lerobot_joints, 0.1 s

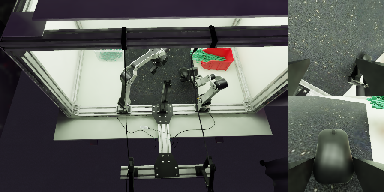R joints 18 81 14 25 3 3, 292 -210 38, 70 17 -69, 24 -97 0, 63. L joints -47 101 95 -72 -1 -91, 253 24 201, 13 -14 -98, 68 -70 19, 87. Camera -579 154 1389, 46 -1 -89, -2 -100 0
{"right_j1.pos": 18.0, "right_j2.pos": 80.6, "right_j3.pos": 13.7, "right_j4.pos": 24.6, "right_j5.pos": 3.0, "right_j6.pos": 2.6, "right_grip.pos": 72, "left_j1.pos": -46.6, "left_j2.pos": 101.0, "left_j3.pos": 95.2, "left_j4.pos": -72.3, "left_j5.pos": -0.6, "left_j6.pos": -91.4, "left_grip.pos": 99}

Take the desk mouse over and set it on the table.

{"right_j1.pos": 17.4, "right_j2.pos": 83.7, "right_j3.pos": 12.9, "right_j4.pos": 27.8, "right_j5.pos": 2.2, "right_j6.pos": 1.8, "right_grip.pos": 26, "left_j1.pos": -46.6, "left_j2.pos": 101.0, "left_j3.pos": 95.2, "left_j4.pos": -72.3, "left_j5.pos": -0.6, "left_j6.pos": -91.4, "left_grip.pos": 100}
